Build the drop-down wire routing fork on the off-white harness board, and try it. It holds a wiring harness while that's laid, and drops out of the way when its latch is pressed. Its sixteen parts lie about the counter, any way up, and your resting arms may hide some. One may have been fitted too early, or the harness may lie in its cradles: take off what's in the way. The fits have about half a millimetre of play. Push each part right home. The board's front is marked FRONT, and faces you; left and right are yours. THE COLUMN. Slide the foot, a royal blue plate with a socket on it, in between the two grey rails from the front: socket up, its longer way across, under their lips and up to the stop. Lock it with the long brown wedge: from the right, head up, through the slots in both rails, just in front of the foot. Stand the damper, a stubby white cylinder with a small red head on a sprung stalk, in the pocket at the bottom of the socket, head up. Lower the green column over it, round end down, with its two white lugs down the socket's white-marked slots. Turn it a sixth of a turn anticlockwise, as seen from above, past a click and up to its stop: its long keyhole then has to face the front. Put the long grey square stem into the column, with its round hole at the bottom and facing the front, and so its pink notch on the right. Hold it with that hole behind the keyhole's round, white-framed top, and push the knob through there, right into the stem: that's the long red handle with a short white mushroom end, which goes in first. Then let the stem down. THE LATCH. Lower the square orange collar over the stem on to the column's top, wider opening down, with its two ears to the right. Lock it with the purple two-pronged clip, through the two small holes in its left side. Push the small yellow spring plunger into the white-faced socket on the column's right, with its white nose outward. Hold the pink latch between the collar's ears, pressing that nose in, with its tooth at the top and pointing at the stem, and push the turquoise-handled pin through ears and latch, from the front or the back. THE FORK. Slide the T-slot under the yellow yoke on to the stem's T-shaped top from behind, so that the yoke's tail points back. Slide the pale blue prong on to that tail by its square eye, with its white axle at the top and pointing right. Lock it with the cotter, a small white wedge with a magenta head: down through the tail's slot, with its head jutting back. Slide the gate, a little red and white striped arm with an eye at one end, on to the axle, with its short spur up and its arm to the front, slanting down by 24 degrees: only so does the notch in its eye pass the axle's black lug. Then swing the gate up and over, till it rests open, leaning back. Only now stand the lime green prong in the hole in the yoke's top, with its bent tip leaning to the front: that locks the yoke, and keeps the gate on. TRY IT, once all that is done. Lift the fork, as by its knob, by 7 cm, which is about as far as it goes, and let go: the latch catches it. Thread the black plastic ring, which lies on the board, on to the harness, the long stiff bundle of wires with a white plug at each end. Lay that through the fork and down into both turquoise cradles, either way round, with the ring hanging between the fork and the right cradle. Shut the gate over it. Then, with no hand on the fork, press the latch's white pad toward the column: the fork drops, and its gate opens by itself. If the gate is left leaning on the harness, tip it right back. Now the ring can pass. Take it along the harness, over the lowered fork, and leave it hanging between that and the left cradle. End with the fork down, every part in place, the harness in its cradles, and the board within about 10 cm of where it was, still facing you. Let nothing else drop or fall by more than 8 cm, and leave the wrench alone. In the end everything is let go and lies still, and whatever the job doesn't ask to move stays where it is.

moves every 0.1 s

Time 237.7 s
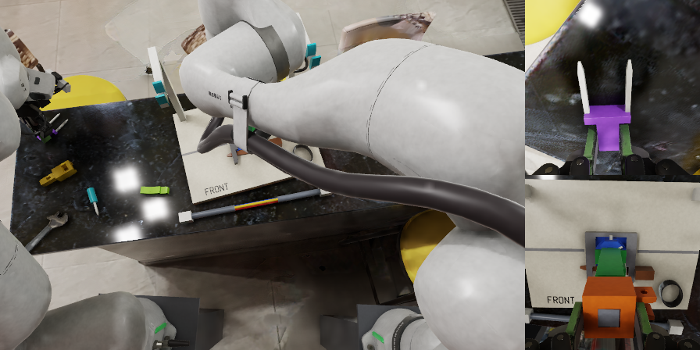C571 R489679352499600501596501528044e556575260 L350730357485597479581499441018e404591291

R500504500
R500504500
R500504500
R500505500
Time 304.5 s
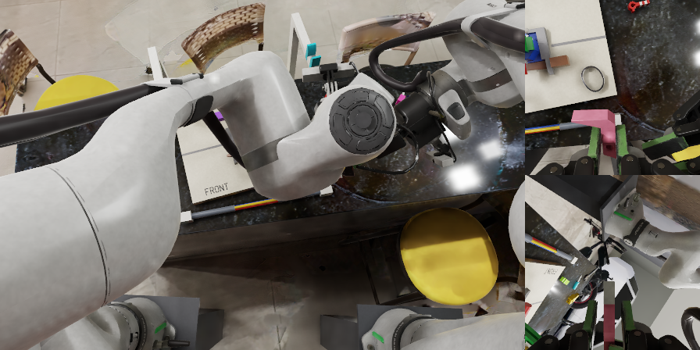C571 R543674316421537451498419442021e579572261 L531668326505593536599490512012e436566240

R484508490
R486505491
R489503492
R493501494
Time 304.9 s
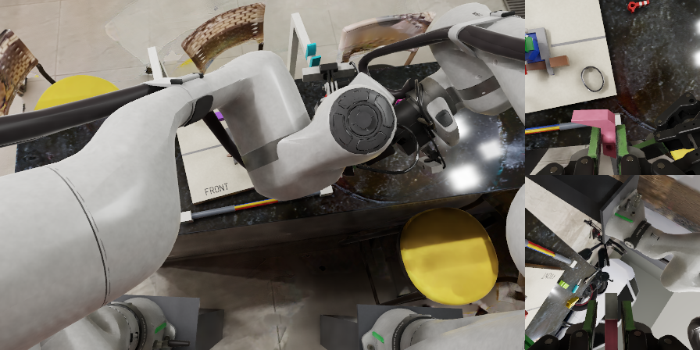C571 R539676314422538450498419442021e578571260 L531668326505593536599490512012e436566240

R493501495
R493502495
R491503495
R491503494
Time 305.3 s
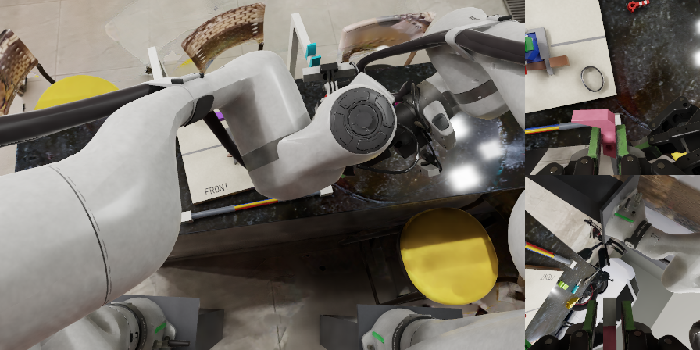C571 R537677312422538451497419442021e578571259 L531668326505593536599490512012e436566240

R493502495
R495501497
R497499498
R498499499
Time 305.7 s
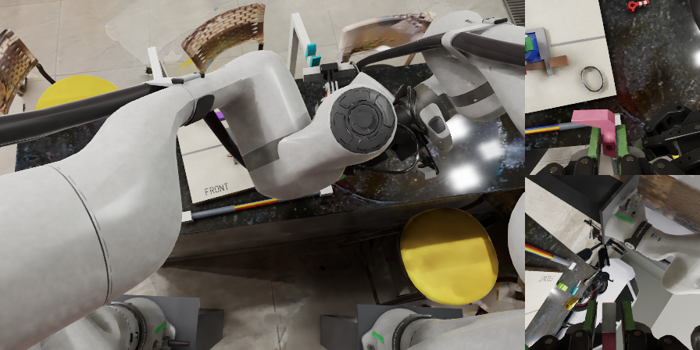C571 R536678311422538451498419442021e578571259 L531668326505593535599490512012e436566240

R498499499
hold
hold
hold
hold
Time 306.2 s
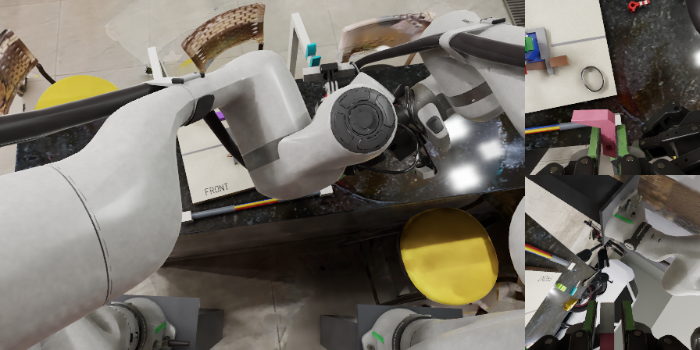C571 R535677311422538450498419441021e578571259 L531668326505593535599490512012e436566240

R502500500
R502500500
R502500501
R503501502
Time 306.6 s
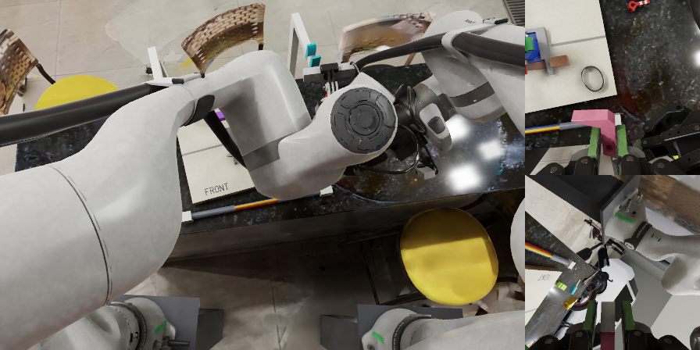C571 R536677311422538451498419441021e578571258 L531668326505593535599490512012e436566240

R502500501
hold
R501500501499499500479
R501500501499499500479
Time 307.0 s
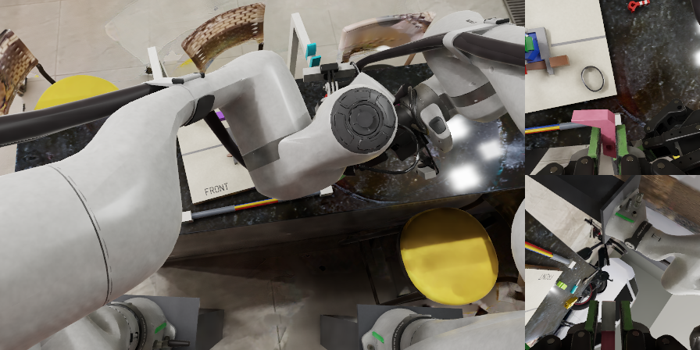C571 R536678312421538451498420441015e578571258 L531668326505593535599490512012e436566240

R501500501499499500482
R500500500499499500488
R500500500499499500488
R500500500499499500488
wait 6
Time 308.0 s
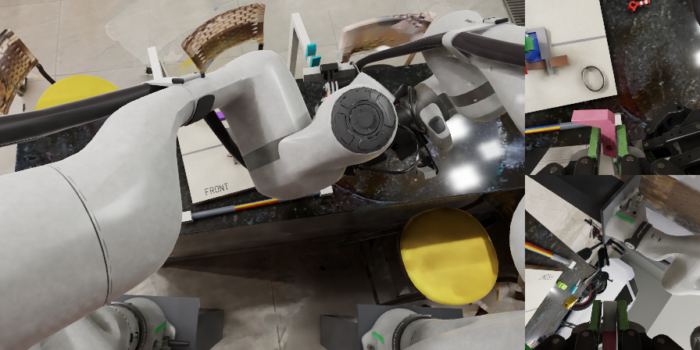C571 R536678312422538451498419441012e578571259 L531668326505593535599490512012e436566240

hold
hold
hold
hold
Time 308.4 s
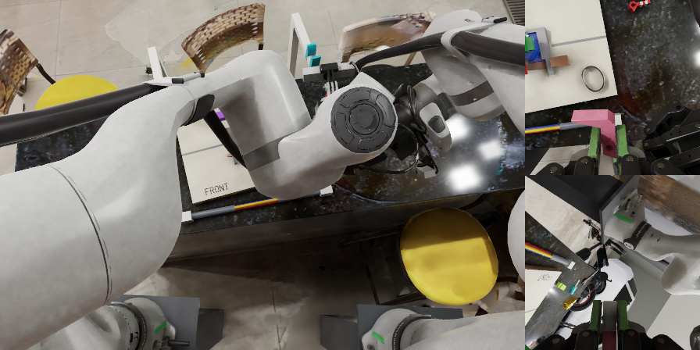C571 R536678312422537450499419441012e578571259 L531668326505593535599490512012e436566240

L500500500500500499514
L500500500500500499513
L500500500500500499513
L500500500500500499505
